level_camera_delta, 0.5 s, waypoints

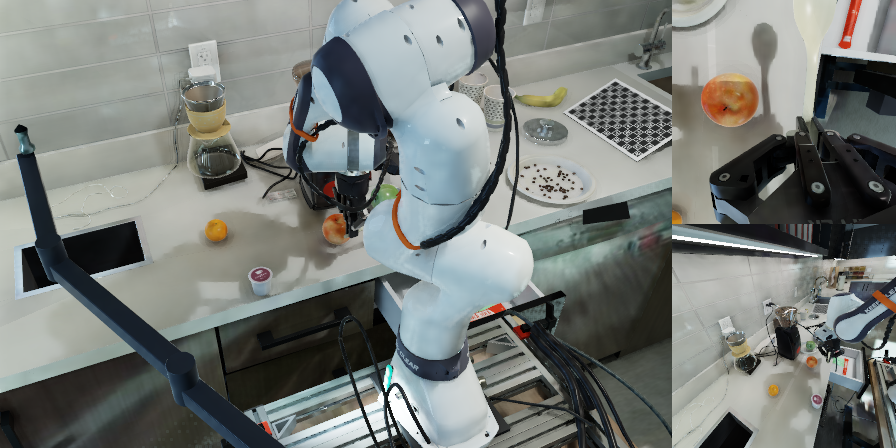R 32 867 1033, -1 100 -1, 48 -1 -88, 10. Camera 966, 0 64 77, 100 0 0

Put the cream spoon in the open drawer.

R686504484501514500491
